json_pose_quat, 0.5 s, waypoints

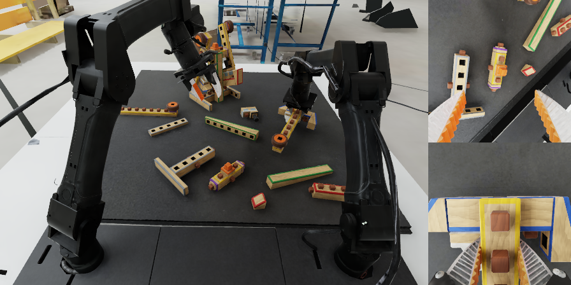R 544 -308 74, 32 -21 -92, -53 -85 1, 31. L 363 32 249, -13 -46 -88, -52 -72 46, 63. Camera -218 11 557, 77 0 -64, 1 -100 1
{"right": {"position": [0.544, -0.308, 0.074], "rotation": [0.060, 0.943, -0.268, 0.188], "gripper": 0.031}, "left": {"position": [0.363, 0.032, 0.249], "rotation": [0.250, 0.927, -0.281, 0.004], "gripper": 0.063}}

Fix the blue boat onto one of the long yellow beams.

{"right": {"position": [0.539, -0.307, 0.048], "rotation": [0.064, 0.945, -0.267, 0.176], "gripper": 0.020}, "left": {"gripper": 0.064}}
